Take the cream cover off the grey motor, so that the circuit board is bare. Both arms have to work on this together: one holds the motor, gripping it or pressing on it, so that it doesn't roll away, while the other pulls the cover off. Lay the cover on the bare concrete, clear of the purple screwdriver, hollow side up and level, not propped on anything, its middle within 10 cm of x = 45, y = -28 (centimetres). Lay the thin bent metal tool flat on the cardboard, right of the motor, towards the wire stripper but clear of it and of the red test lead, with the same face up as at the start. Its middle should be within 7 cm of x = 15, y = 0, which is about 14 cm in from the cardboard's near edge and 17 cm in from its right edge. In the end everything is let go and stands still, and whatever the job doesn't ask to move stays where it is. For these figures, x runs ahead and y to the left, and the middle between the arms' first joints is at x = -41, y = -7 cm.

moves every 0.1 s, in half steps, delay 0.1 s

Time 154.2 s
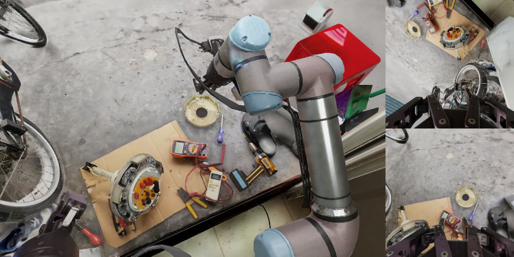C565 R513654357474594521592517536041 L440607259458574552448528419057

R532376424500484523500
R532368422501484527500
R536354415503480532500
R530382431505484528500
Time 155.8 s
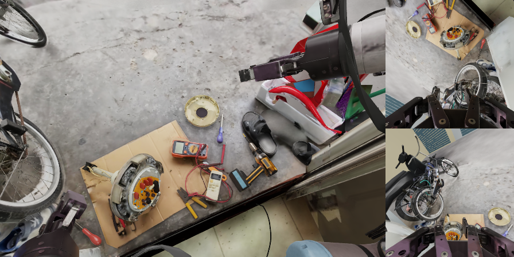C565 R530588323424558528561550562041 L440607259458574552448528419057

R551340421541508547500
R541374437533506536500
R542372431535508537500
R544372423536512535500
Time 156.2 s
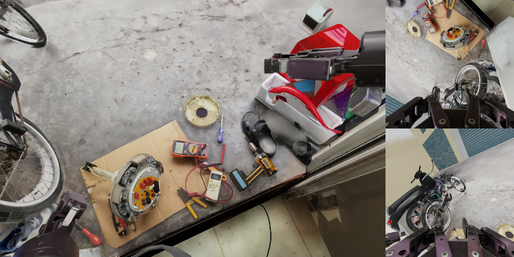C565 R535573315417541537555550567041 L440607259458574552448528419057

R550362412539514538500
R550354398542518541500
R536388417534514533500
R534388410534516533500
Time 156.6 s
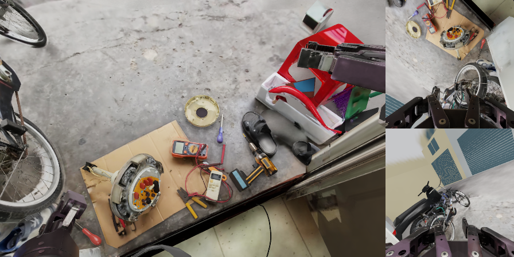C565 R541555304414519548551547572041 L440607259458574552448528419057

R525390397534518533500
R522384379538520536500
R512404389533518530500
R501426407528514525500
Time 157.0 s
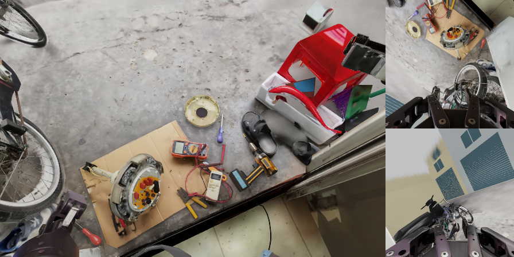C565 R544543293417502555550544574041 L440607259458574552448528419057

R493450427522510517500
R490466441518508511500
R489472449514506510500
R488476453514506508500
